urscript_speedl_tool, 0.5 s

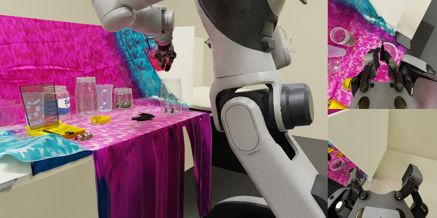R 237 -66 1646, -93 28 23, 25 3 97, 121. L 16 42 1319, 10 70 70, 99 0 -14, 13. Camera 274, 0 19 98, 100 0 0

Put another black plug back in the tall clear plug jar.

speedl(in_tool([0.000, 0.000, 0.000, 0.00, 0.00, 0.00]), a=5) # right
rq_move(0) # right
speedl(in_tool([-0.053, 0.026, 0.085, 0.00, 0.00, 0.00]), a=5) # left
rq_move(255) # left
